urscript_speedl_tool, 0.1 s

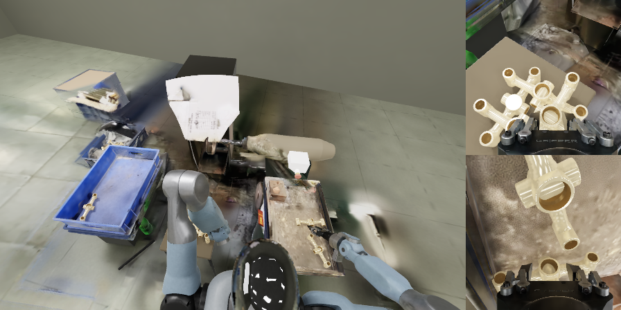R 527 1151 460, -20 72 66, -97 -26 -1, 54. L -103 1092 459, -24 84 48, 89 0 46, 34. Camera 1656, 3 74 67, 100 -3 0

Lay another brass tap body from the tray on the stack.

speedl(in_tool([-0.013, -0.003, 0.002, 0.00, 0.00, 0.00]), a=5) # right
rq_move(133) # right
speedl(in_tool([0.003, 0.003, -0.002, 0.00, 0.00, 0.00]), a=5) # left
rq_move(255) # left
